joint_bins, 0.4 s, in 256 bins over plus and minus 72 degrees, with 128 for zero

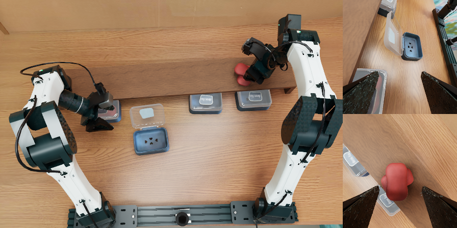R joints -7 126 112 -65 -19 -58, 475 -263 124, 23 29 -93, 79 -61 1, 82. L joints 18 123 88 -85 40 106, 319 241 93, -16 -72 -68, -94 -9 32, 81. Camera 20 36 903, 35 -1 -94, -3 -100 -1

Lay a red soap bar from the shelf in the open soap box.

129 129 128 130 128 129 198 128 128 128 128 128 128 228
